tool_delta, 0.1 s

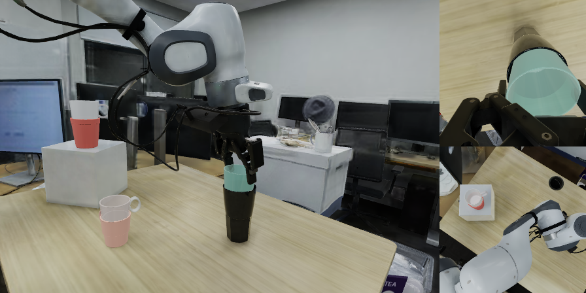R 57 181 533, 20 97 14, -55 -1 83, 75. Camera 336, 1 21 98, 100 -5 0

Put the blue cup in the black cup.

R495496512500498498460
